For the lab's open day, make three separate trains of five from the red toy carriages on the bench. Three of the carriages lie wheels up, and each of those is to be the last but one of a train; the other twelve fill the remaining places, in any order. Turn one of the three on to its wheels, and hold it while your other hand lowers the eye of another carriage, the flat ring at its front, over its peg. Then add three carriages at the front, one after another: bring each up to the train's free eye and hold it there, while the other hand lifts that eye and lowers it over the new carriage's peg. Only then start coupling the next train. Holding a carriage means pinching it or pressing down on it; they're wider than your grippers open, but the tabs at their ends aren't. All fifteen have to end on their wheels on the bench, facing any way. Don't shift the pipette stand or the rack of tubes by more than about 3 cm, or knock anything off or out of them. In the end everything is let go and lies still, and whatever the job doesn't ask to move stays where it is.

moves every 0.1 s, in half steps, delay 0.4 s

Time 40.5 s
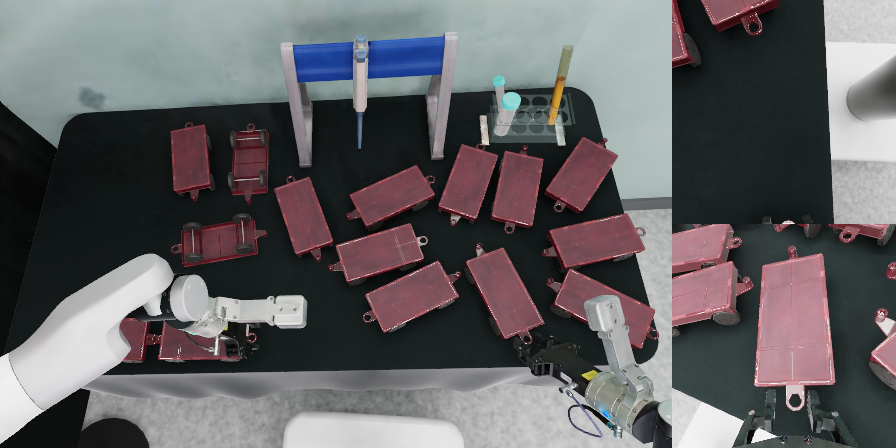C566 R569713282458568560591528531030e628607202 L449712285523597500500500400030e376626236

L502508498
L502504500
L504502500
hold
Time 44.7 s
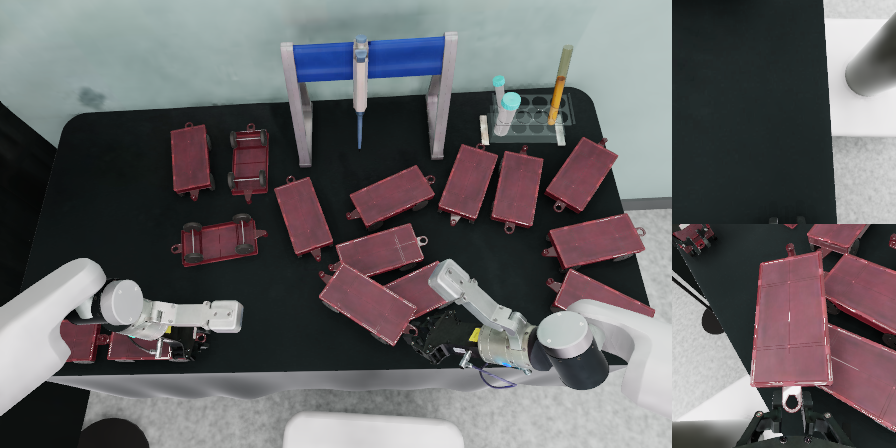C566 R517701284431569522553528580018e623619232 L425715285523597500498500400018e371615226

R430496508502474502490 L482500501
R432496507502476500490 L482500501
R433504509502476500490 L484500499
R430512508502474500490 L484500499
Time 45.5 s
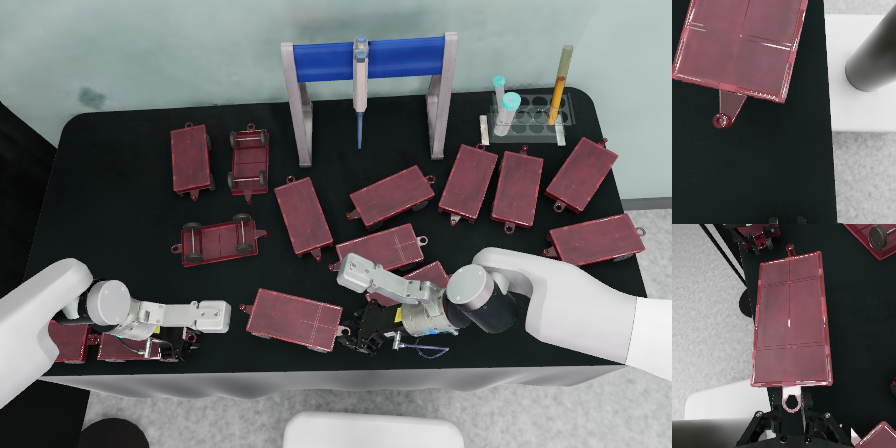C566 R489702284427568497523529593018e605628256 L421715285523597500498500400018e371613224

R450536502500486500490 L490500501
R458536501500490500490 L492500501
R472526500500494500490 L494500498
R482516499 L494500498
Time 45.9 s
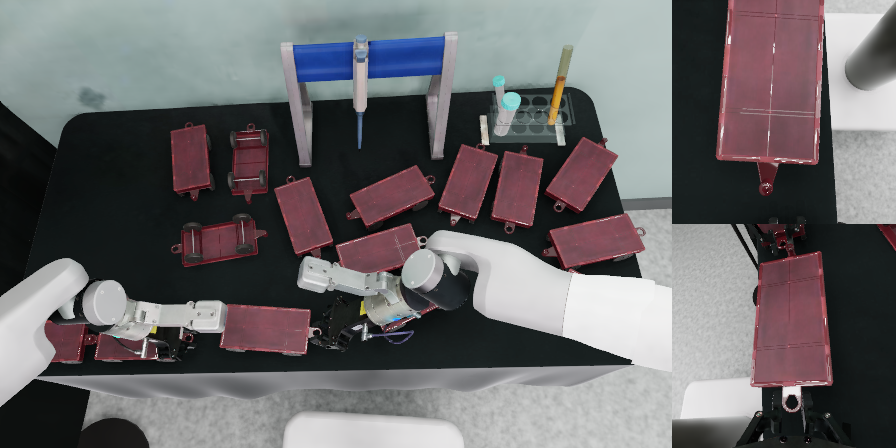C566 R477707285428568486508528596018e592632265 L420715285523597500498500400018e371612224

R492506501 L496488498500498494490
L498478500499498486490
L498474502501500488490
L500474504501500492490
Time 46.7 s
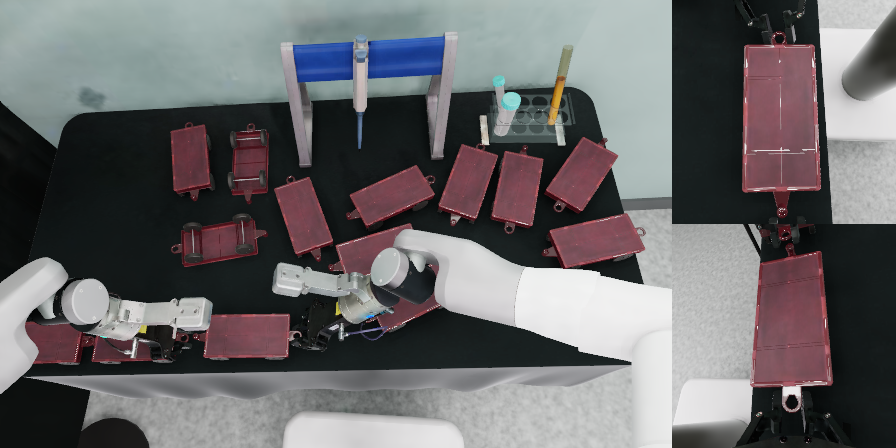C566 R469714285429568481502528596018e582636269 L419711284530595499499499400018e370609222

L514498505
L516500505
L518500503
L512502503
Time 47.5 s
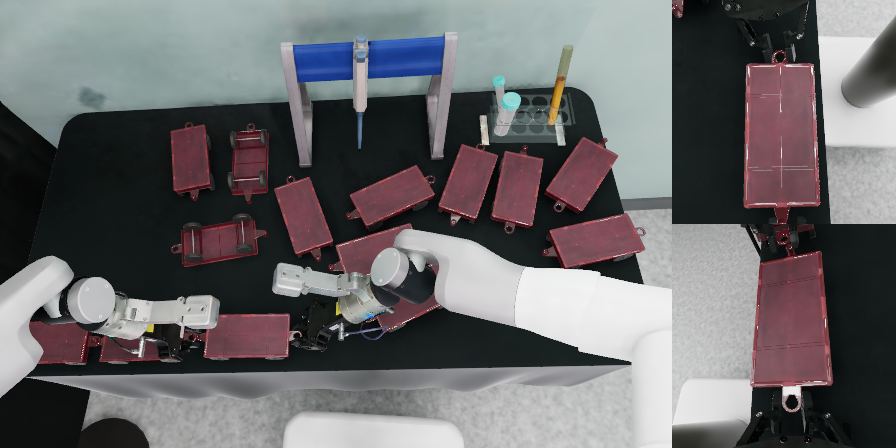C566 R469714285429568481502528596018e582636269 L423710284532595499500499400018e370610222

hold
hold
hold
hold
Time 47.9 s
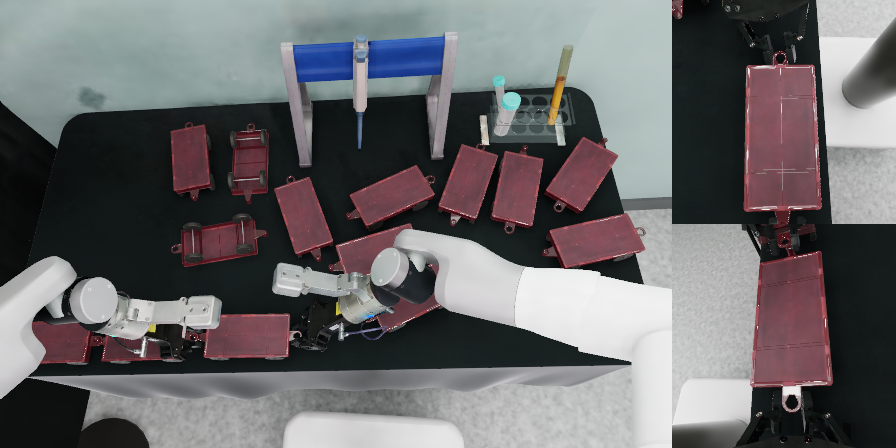C566 R469714285429568481502528596018e582636269 L424710284532595500499500400018e370610223

L502502502
L504502504
L502506504
L500510502
L500512500
L502512498
L502514498
L500516498
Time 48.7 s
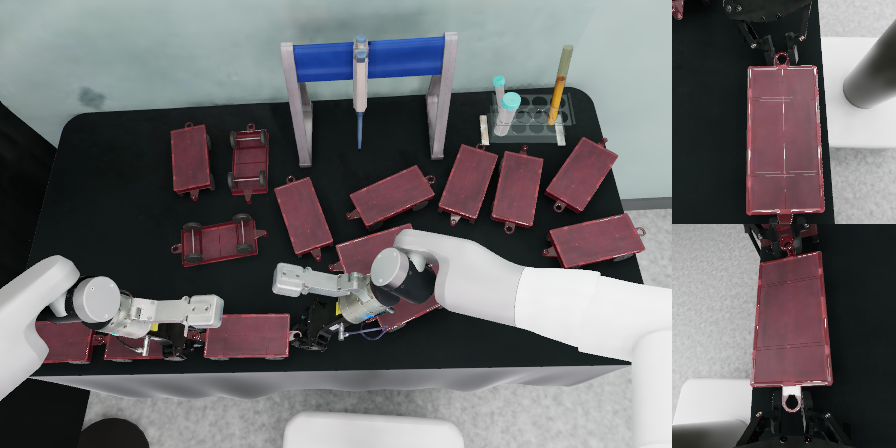C566 R469714285429568481502528596018e582636269 L424711285532595500499500400018e370611223

L500510498
L502504498
L502502498
L502502498
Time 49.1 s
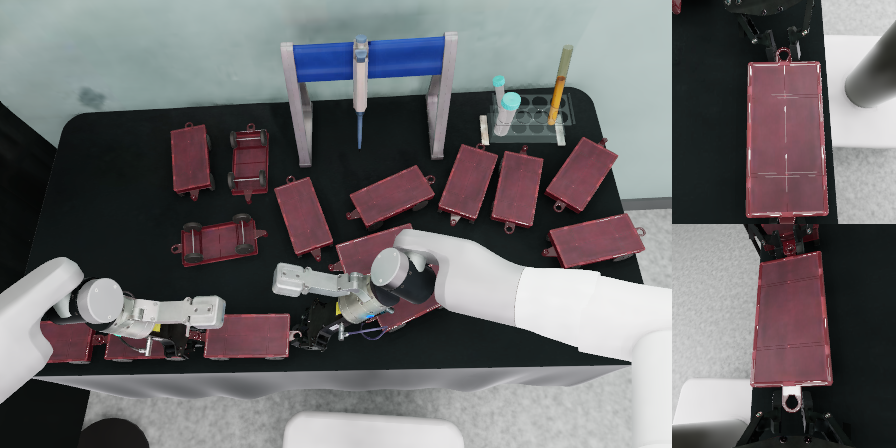C566 R469714285429568481502528596018e582636269 L424713285531595500499500400018e371612224

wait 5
R500500500500498500514
R500500500500498500514
R500498500500500500512
hold
R504476500
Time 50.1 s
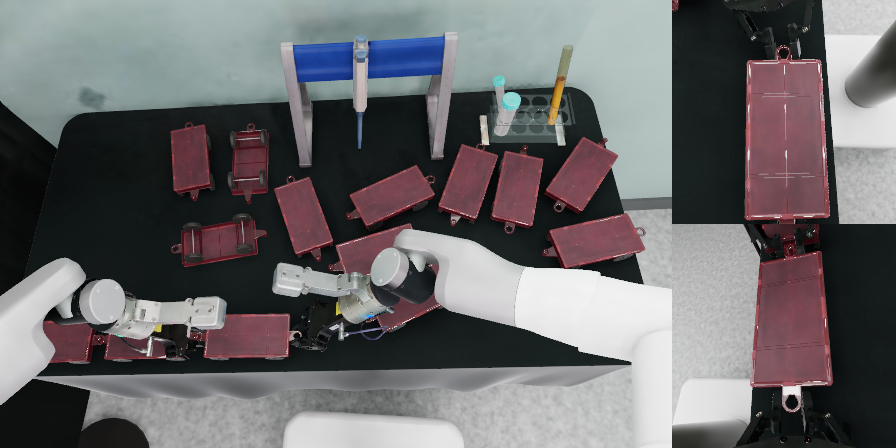C566 R469714285429568481502528596018e582636269 L424714285532595500499500400018e371613224

R510454501
R521446506505496492500
R531452510511492483500
R535470511516488477500
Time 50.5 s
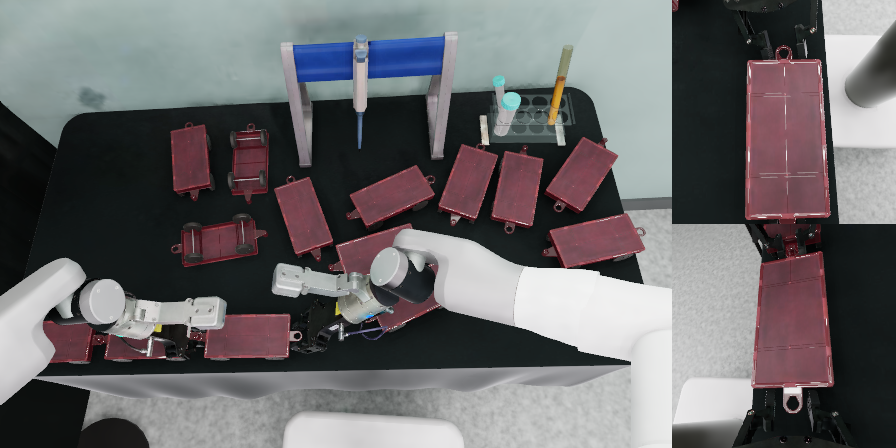C566 R469713285430568481501528596031e582635269 L424714285532595500499500400018e371613224

R539490513518486471500
R541500511520484468500
R539500509520484470500
R539502509520484470500
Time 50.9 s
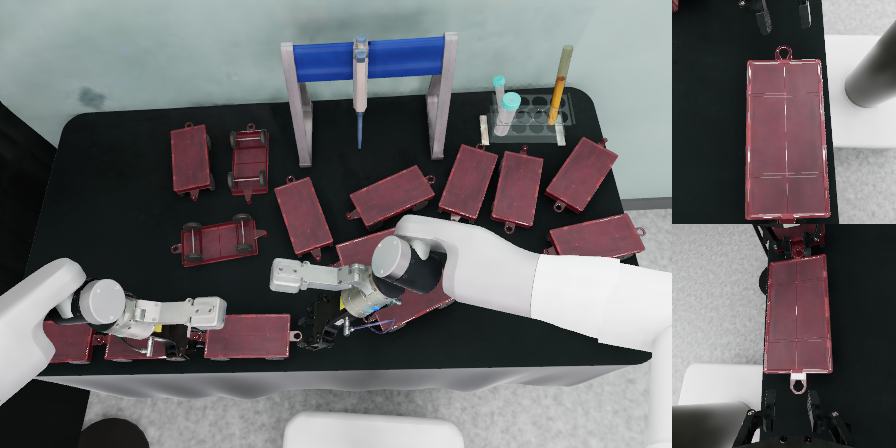C566 R474705286437575481500524597031e585628271 L424714285532595500499500400018e371613224

R539502509522484470500
R537500509522484472500
R537500509524484472500
R535498509526484472500
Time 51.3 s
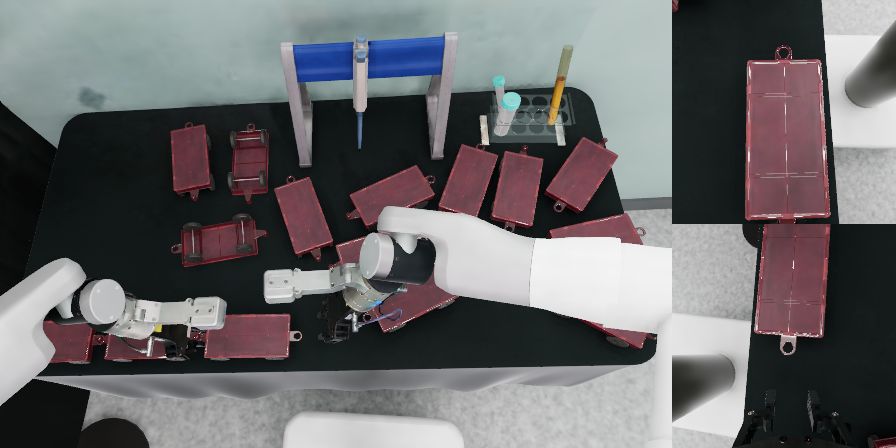C566 R483705288457589487494511599031e582619274 L424714285532595500499500400018e371613224

R531496506524484474500
R529496506524484476500
R525498506524486476500
R514498501515490485500
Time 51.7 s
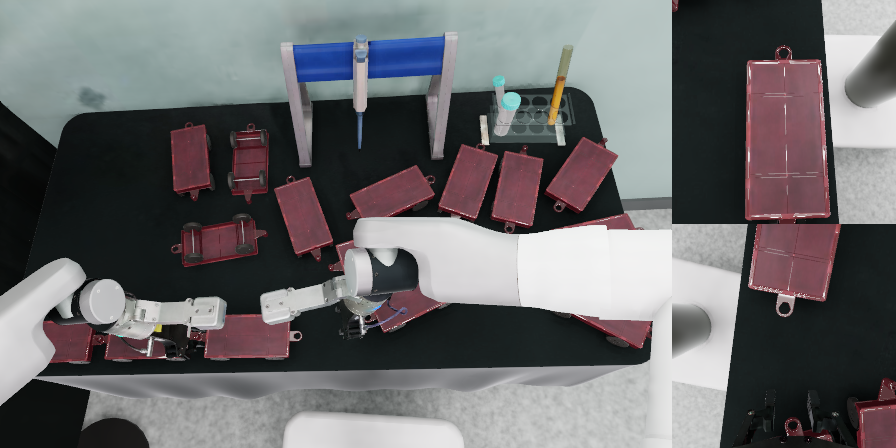C566 R491706291477597499485497599031e577612277 L424714285532595500499500400018e371613224

R510498499515490487500e470470504
R514496505521490484500e464466505
R512496501519488484500
R510504501513492489500
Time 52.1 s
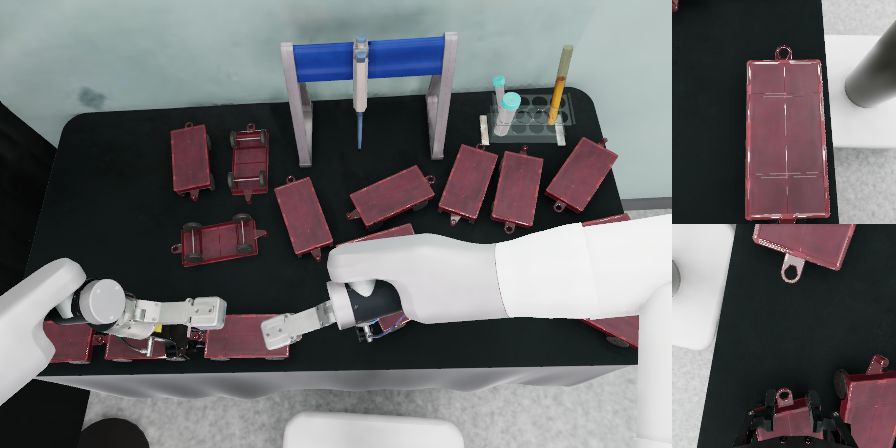C566 R497706292493599514474485595031e571606278 L424714285532595500499500400018e371613224

R508510501511494491500
R508514497511494491500e470492502
R504510494506496496500e472480502
R500502500
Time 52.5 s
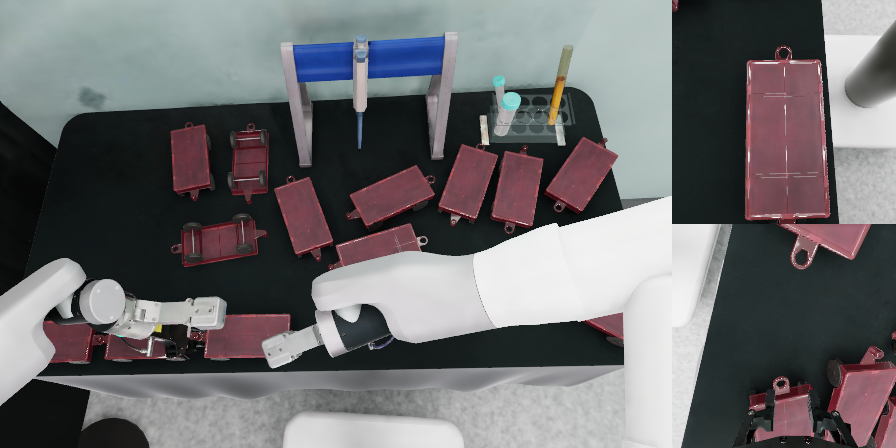C566 R499705293501597526466476591031e566602279 L424714285532595500499500400018e371613224

R500500504
hold
hold
hold
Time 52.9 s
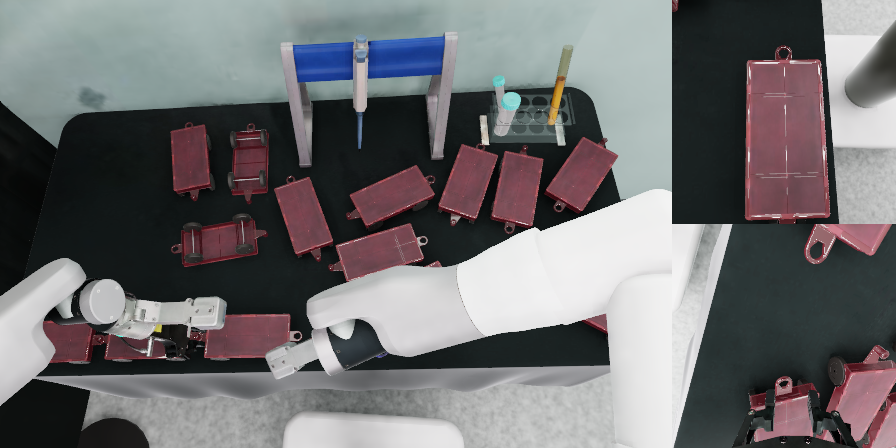C566 R500707293505595532463472589031e562601279 L424714285532595500499500400018e371613224

hold
R502514500
R502524502
R504522500e486496501
R502516500e484490499
R504514506
R504516504
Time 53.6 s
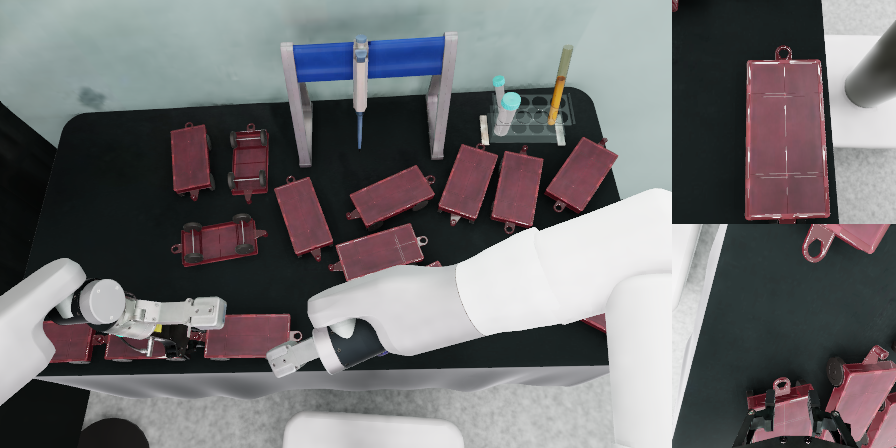C566 R501708293505595532462472588031e561601279 L424714285532595500499500400018e371613224

R502516500
R500510500e490494499
R502510500e488492499
R504510504
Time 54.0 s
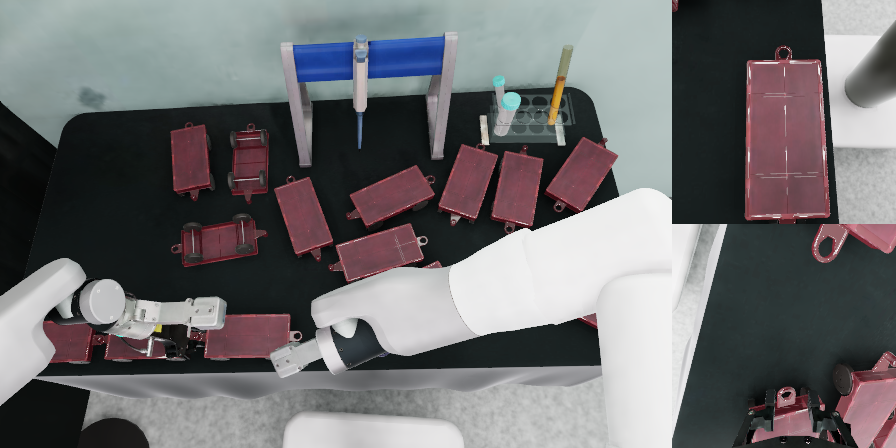C566 R501712294505595532462472588031e559601280 L424714285532595500499500400018e371613224

R502510502
R500506500
hold
hold
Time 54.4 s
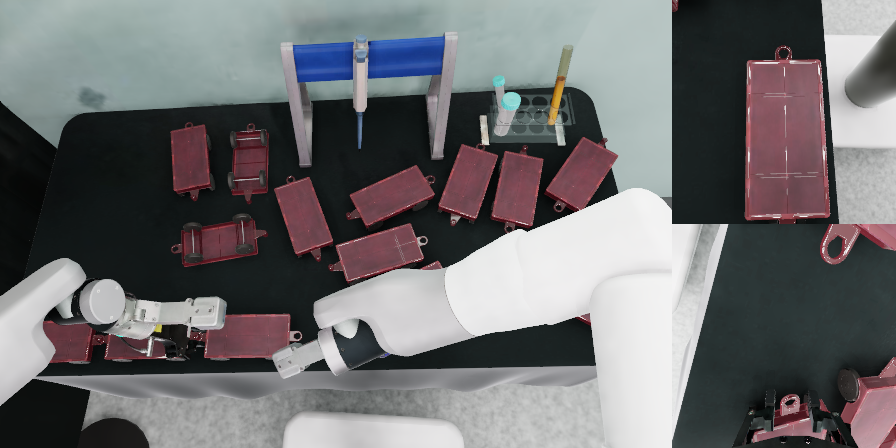C566 R502714294505595532462472588031e557601280 L424714285532595500499500400018e371613224

hold
R500500498500498500469 L500500498500500500515
R500500498500498500469 L500500498500500500515
R500500498500500500480 L500500500500500500512
R500500498500500500482 L500496506
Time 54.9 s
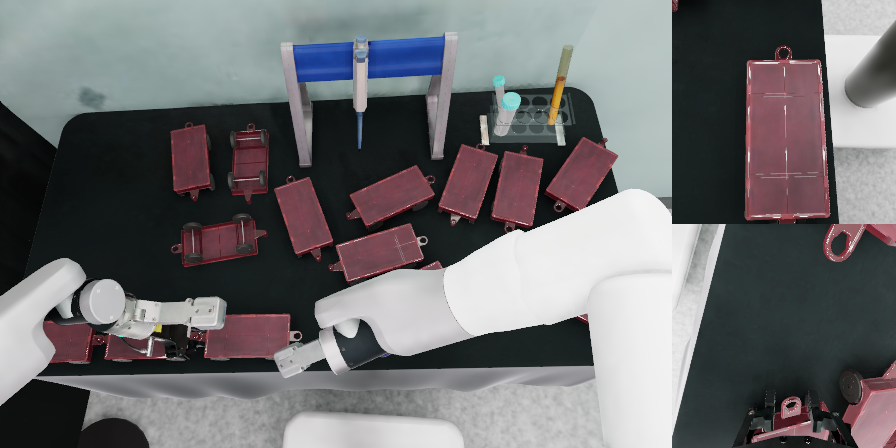C566 R502715294505595532462472588031e557601280 L424714285532595500499500400018e371613224

R500500500500500500482 L500496504
R500500500500500500482 L500498504
hold
hold
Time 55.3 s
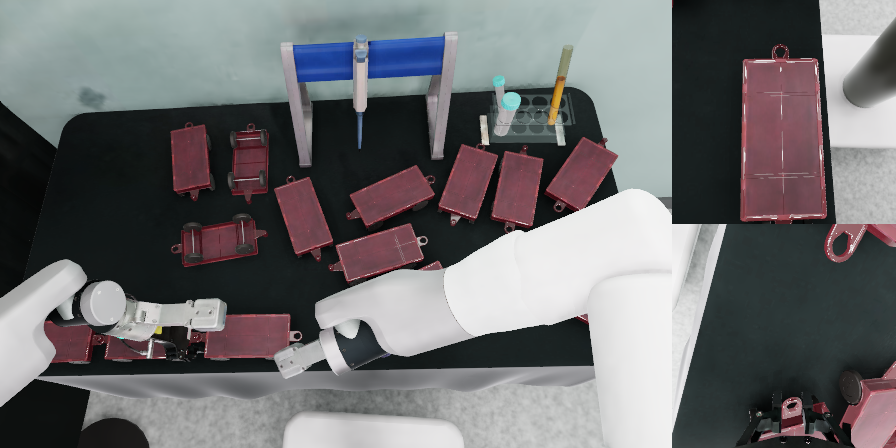C566 R502715294505595532462472588018e557601280 L424715284532595499499499400031e371613224

hold
L500478500
L502456500
R500480500 L528456502
R500460500 L554466502500500502500
R498462504 L552480498
R502452504502496500490 L556490500502502502500
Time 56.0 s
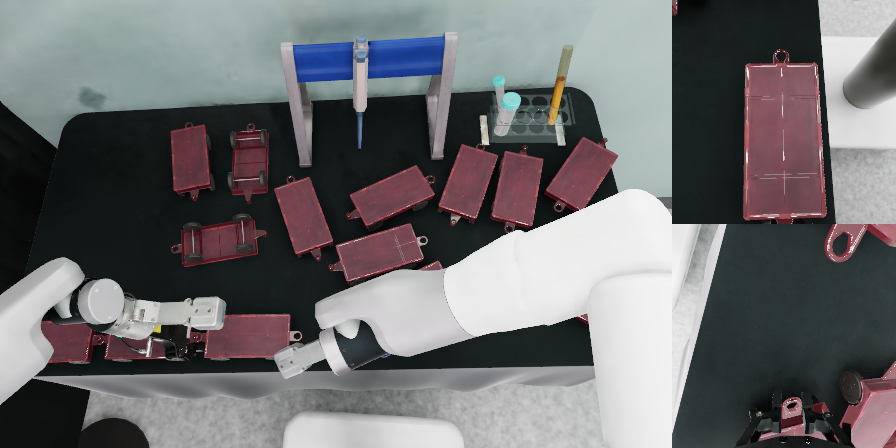C566 R502715294505595532462472588018e557601280 L425712285532595499499500400031e371612224

R504436502500492500490e505428486 L564498499
R501442508502492502490e503434484 L560498497
R507470509504480500490 L552500500
R512492501502468498490 L556500502500500502500
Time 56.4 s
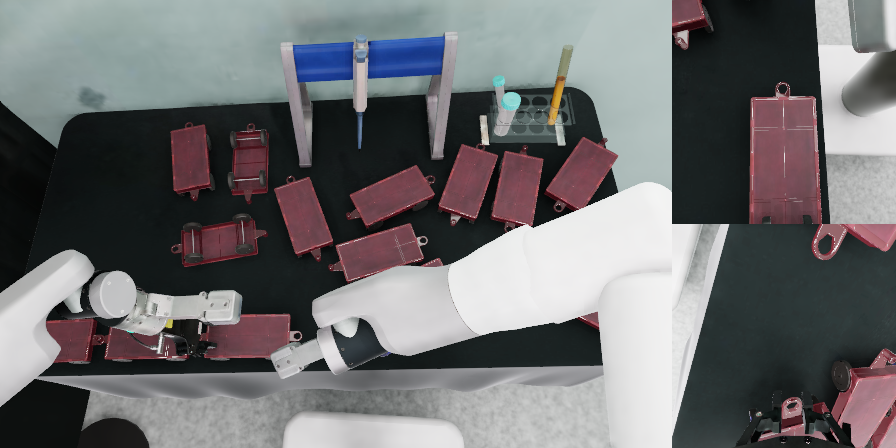C566 R502709293505595531461473588018e558596279 L433706285530595500500500400031e371613225

R518496501502464498490 L566498499500502502500
R516496499500464498490e525480490 L564498497
R518498499500464498490e536490493 L554500496500502502500
R514500497500466500490 L542502497
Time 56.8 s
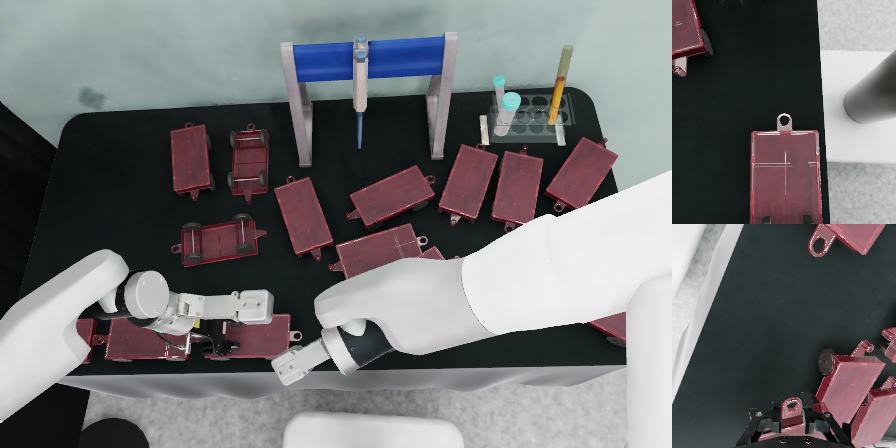C566 R502701293500595532451472583018e559586276 L443706285529596500500500400031e373618230

R516500497500466500490 L536500497
R516498501502464500490e535492491 L532500497500502502500
R518498503502464498490e544500493 L532500497
R516502495498466500490 L532500497498500502500
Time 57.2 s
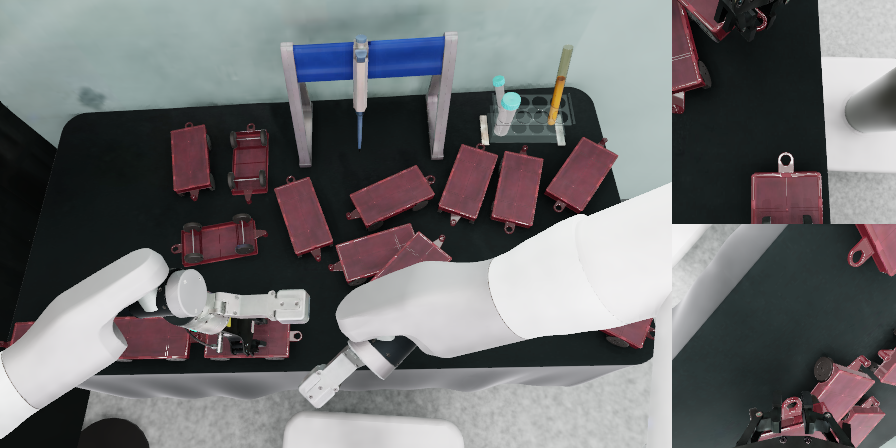C566 R504701292491595531430472566018e563581274 L454706285528596500500500400031e376625236

R516502497498466500490 L530502498
R516498501502466500490 L530502500500502502500
R516498503502466500490e546510492 L522504500
R516498499500464498490e558520493 L518504499
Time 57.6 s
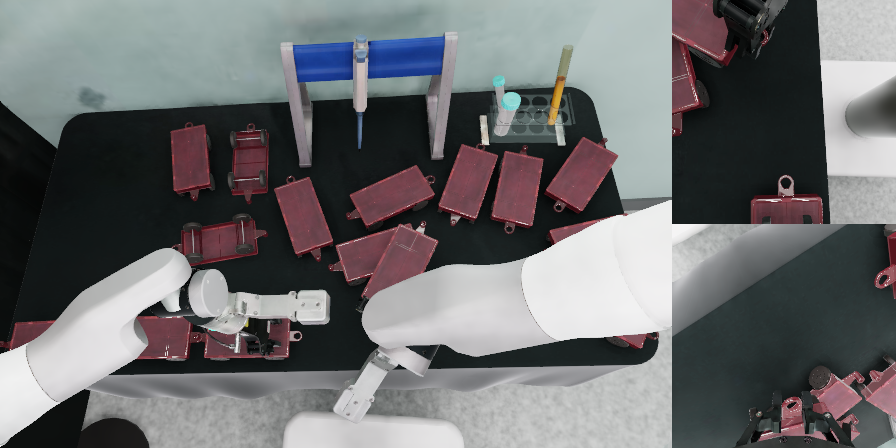C566 R506701291483595528415472544018e569579273 L461706285526596500499500400031e379629241

R512500497498466500490 L514506499500500504500
R508498499500466502490 L514508499
R514498503502466500490e539512491 L516508499
R514498505502466500490e549522490 L514508501
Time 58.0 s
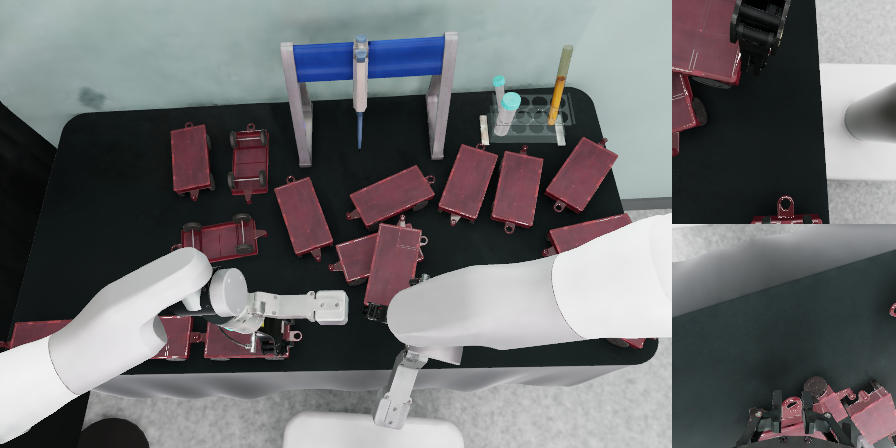C566 R508701290477595522406473519018e574577271 L466706284525597500498500400031e382632245

R510500501500466502490 L514506501500498502500
R510500499500464502490 L514506501
R514500501500466500490e535522491 L508504499
R514498505500466500490e543532491
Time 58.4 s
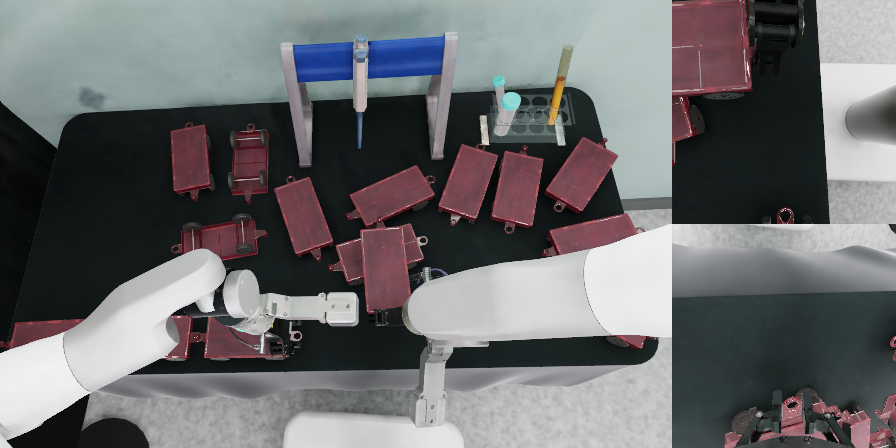C566 R511701289472595515404473493018e581579269 L469707284524597500498500400031e384634247

R508498501500466502490
R508498499500466502490 Le501492508
R512498499500466500490e528528494 Le501492508
R514500503502466500490e536540493
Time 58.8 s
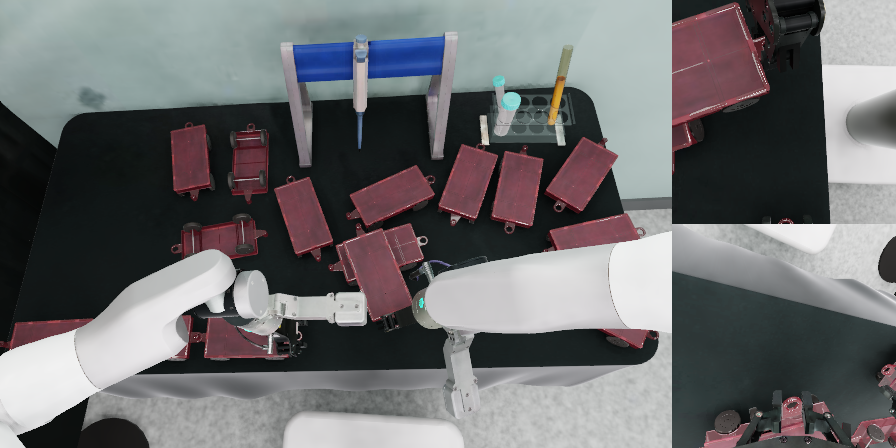C566 R513701288469595507410473467018e587582268 L471708284524597500499500400031e386636249

R506500502500466502490
R508498497498464502490
R510498501500464500490e516528499
R510500501500466500490e516534499
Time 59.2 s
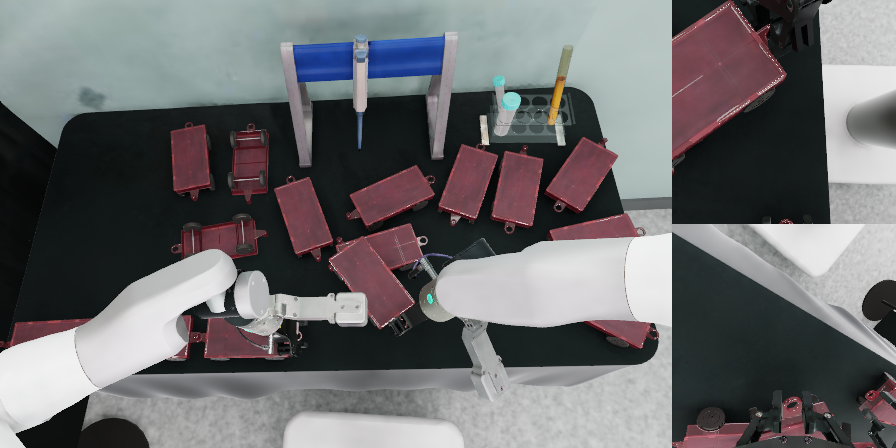C566 R515701287468595498422473444018e591586267 L471708284523597500499500400031e386635249

R506500498498466502490
R510500497500466500490
R510498499500464500490
R512498499500464500490e494506504
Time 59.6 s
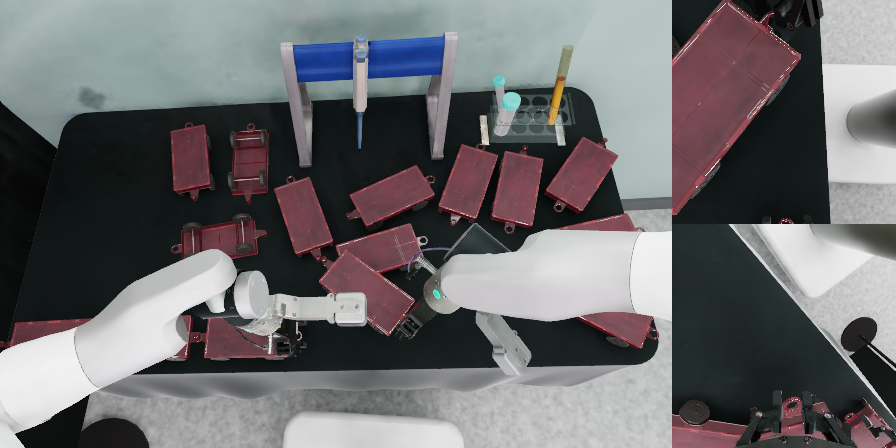C566 R517701287470595489440473425018e594590267 L471708284523597500499500400031e385635249

R512506501502464500490e494510506
R508512497500466500490
R508528497500468500490
R510540499500472500490
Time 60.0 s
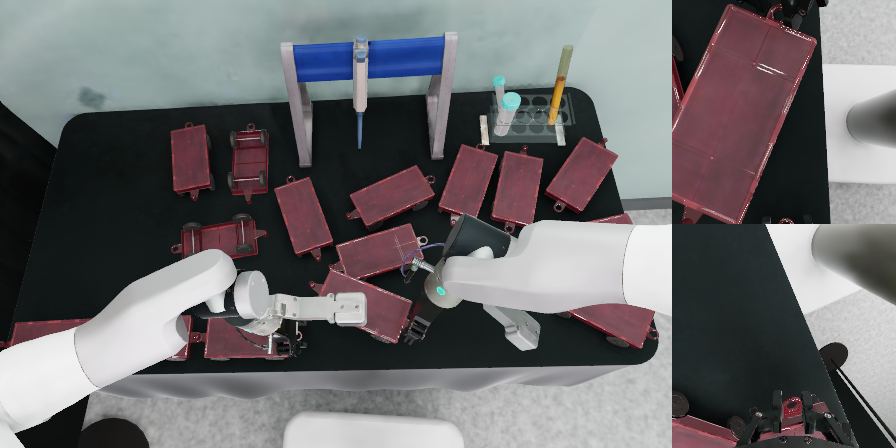C566 R519701285473595481462472412018e593592268 L471708284523597500499500400031e385635249

R510540497498478498490e489532513
R506524498500488498490e502530504
R496518498500494502490
R498518500500494500490
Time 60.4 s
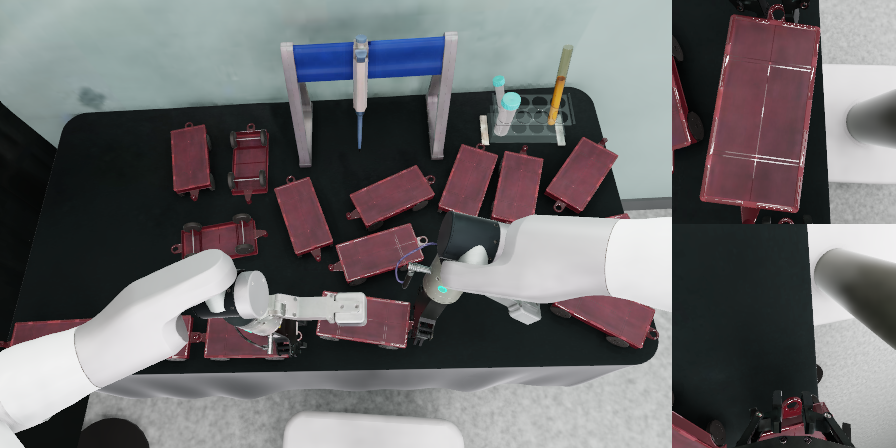C566 R521705285478595476486473405018e590594270 L471708284523597500499500400031e385635249

R498520498498494500490
R498518498498494500490e498522504
R500516500e502524502
R496510498500498500490
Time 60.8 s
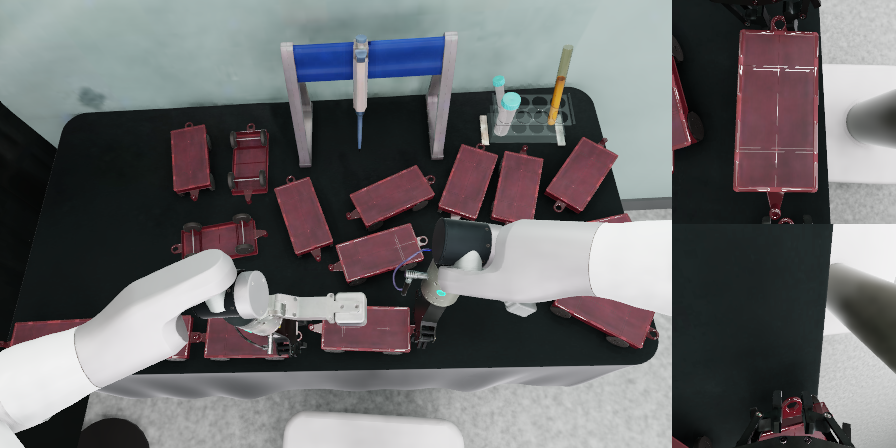C566 R522710285481595474495473404018e589598271 L471708284523597500499500400031e385635249

R496508500 Le501492508
R494510502 Le501492508
R496510502
R498504502
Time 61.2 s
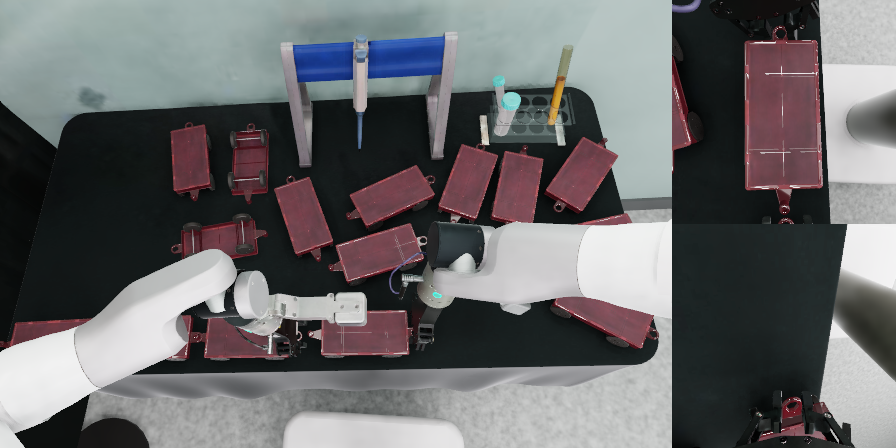C566 R521713284482595473498472404018e587602272 L471708284523597500499500400031e385634249

hold
Re504508498
Re504508498
hold
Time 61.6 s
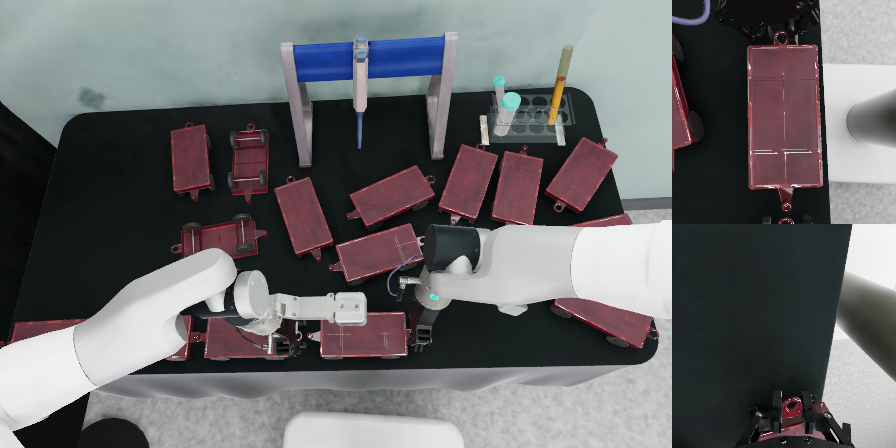C566 R521715284482595473499472404018e587603273 L471708284523597500499500400031e385634250

hold
hold
L498510500
L496518500
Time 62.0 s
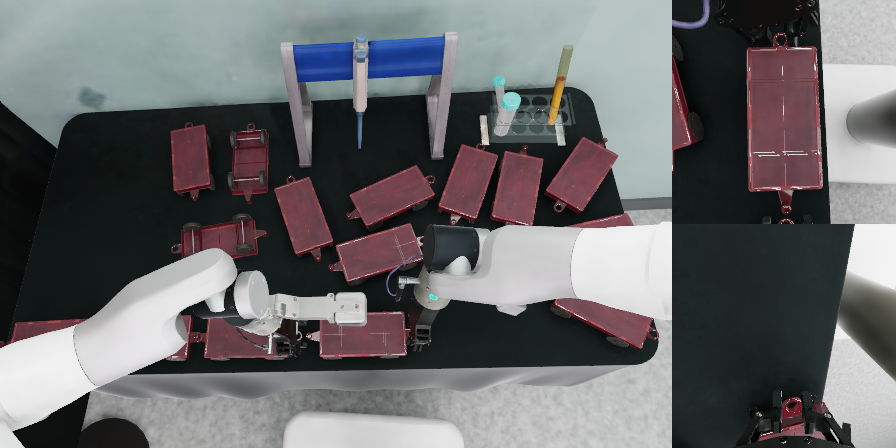C566 R520715284482595473499472404018e587604273 L471708284523597500499500400031e385634250

L496522498
L496518498
L498514498
L498512498
L498514500
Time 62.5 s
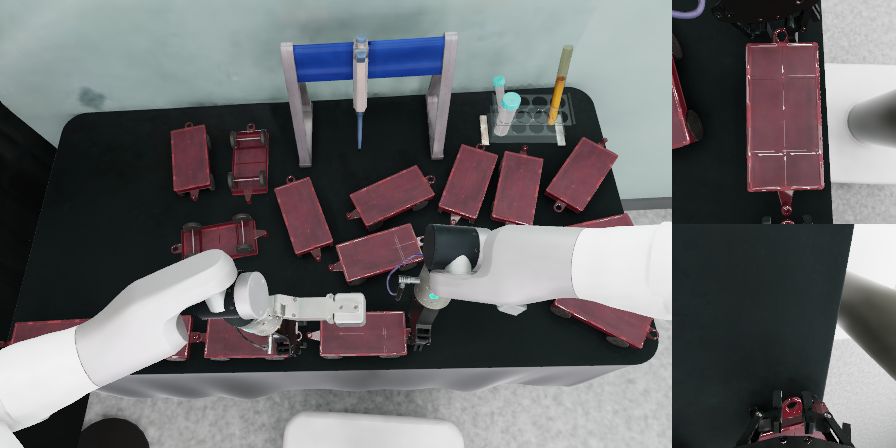C566 R520715285482595473499472404018e587604273 L470710285523597500499500400031e385634249

L498514500
L500510498
L502504498
hold
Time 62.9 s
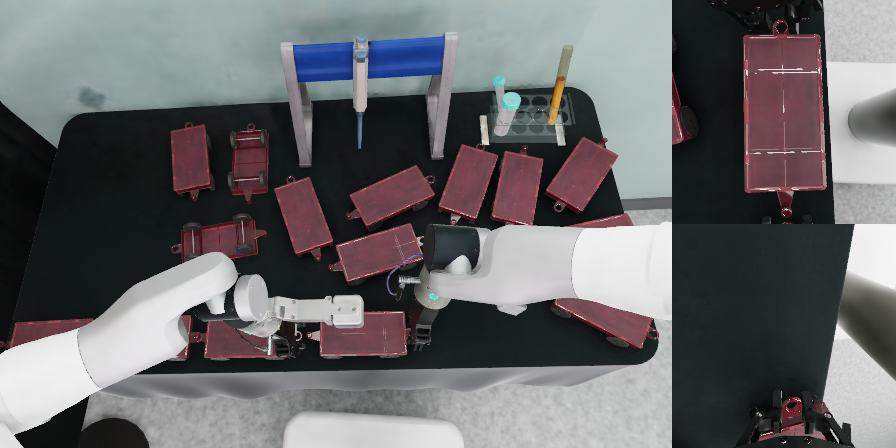C566 R520715285482595473499472404018e587604273 L469713285523597500499500400031e385635249

hold
hold
L502500500500502502470
L502500500500502502470
